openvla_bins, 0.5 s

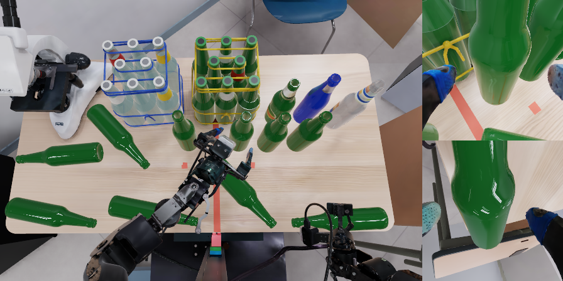R 366 239 774, 41 -8 91, -7 -100 -6, 92. L 68 -1 750, 56 -62 55, 81 56 -18, 91. Camera 873, -2 -25 -97

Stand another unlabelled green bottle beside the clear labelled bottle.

136 126 142 129 128 128 255 90 154 117 113 136 84 255
